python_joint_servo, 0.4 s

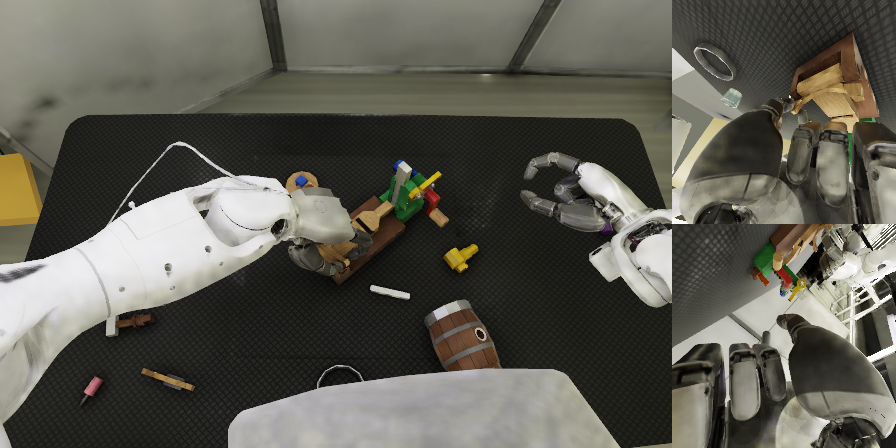R joints 71 -64 -3 80 -53 -13 15, 547 -247 146, 29 82 -49, -95 32 -1, 23, tips -39 -81 198, -36 -108 197, -18 -77 99, 1 -78 93, 19 -85 82. L joints 85 -37 -18 81 -106 3 21, 442 39 76, -17 -22 -96, 69 -72 4, 15, tips -43 86 193, -42 107 193, -21 74 101, -1 77 95, 18 83 84. Camera 176 52 786, 42 0 -91, 1 -100 0
right.servo_j([1.239, -1.116, -0.055, 1.396, -0.918, -0.220, 0.270])
right.gripper.move(0.023)
right.move_thumb(-0.039, -0.081, 0.198)
right.move_index(-0.036, -0.108, 0.197)
right.move_middle(-0.018, -0.077, 0.099)
right.move_ring(0.001, -0.078, 0.093)
right.move_little(0.019, -0.085, 0.082)
left.servo_j([1.490, -0.642, -0.306, 1.413, -1.853, 0.054, 0.358])
left.gripper.move(0.015)
left.move_thumb(-0.043, 0.086, 0.193)
left.move_index(-0.042, 0.107, 0.193)
left.move_middle(-0.021, 0.074, 0.101)
left.move_ring(-0.001, 0.077, 0.095)
left.move_little(0.018, 0.083, 0.084)

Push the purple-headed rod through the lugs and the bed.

right.gripper.move(0.025)
right.move_thumb(-0.039, -0.081, 0.197)
right.move_index(-0.036, -0.108, 0.196)
left.servo_j([1.513, -0.657, -0.301, 1.422, -1.846, 0.071, 0.375])
left.gripper.move(0.019)
